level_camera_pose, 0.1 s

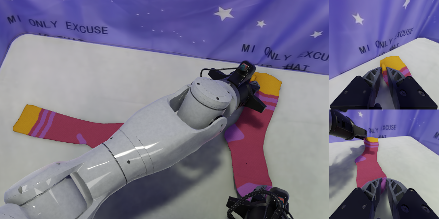R 213 748 201, 31 62 72, 92 0 -40, 12. L 211 753 476, 56 57 60, 73 0 -68, 10. Camera 798, 0 88 47, 100 0 0
R553687300531562572592500460012 L553688369556557560573500432010

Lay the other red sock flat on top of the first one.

R553681301531562573592500461000 L553681369557556561573500432000
